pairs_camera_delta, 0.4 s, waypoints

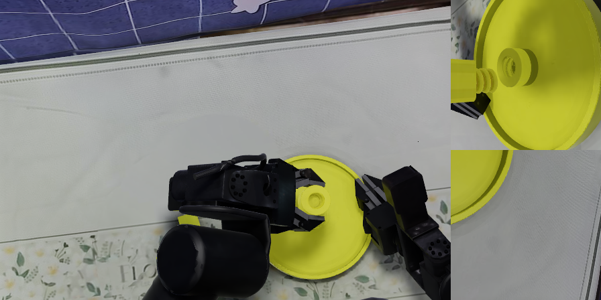R 217 58 1067, -31 -48 82, 90 -43 9, 6. L 121 72 964, 68 14 72, 4 -99 15, 41. Camera 1087, 0 -20 -98

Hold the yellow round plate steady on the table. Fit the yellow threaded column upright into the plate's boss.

R: rotation rx=+0.1 ry=+0.0 rz=+0.0 grip=-6 | L: position x=+5 y=+9 z=+12 rotation rx=-2.9 ry=+0.2 rz=-3.1 grip=-41
